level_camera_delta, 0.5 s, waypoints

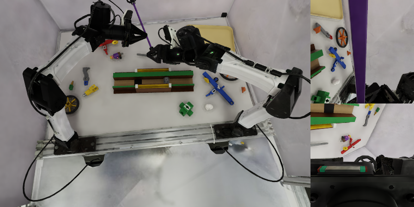R -7 596 440, -78 51 36, -62 -68 -38, 77. L -54 571 524, 94 31 16, 33 -94 -10, 5. Camera 885, -1 93 36, 100 2 0

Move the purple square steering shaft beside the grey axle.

R494494504501500503445 L499498500500500499495
